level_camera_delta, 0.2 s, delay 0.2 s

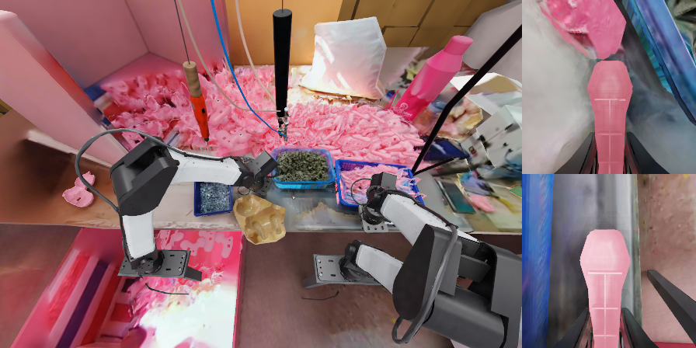R 377 642 226, 33 94 10, -5 12 -99, 21. L -8 642 384, 21 89 40, 89 -1 -45, 21. Camera 663, -1 82 57, 100 2 0

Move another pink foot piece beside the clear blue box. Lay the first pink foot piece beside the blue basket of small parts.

R501501502501500500495 L497508500501499502494
